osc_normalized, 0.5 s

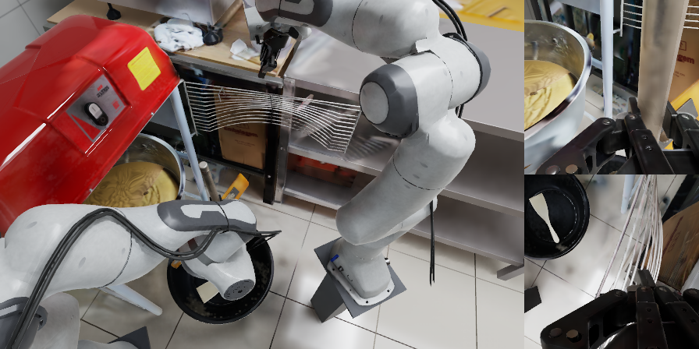R 571 -314 967, 7 31 -95, 96 -27 -2, 0. L 287 -32 792, 91 -11 -41, -12 -99 0, 24. Camera -186 27 1598, 51 -23 -83, -41 -91 0

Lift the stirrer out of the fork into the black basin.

[-0.001, 0.003, -0.155, -0.006, -0.002, -0.003, 1.00, -0.031, 0.004, -0.375, -0.027, 0.067, 0.007, 0.99]
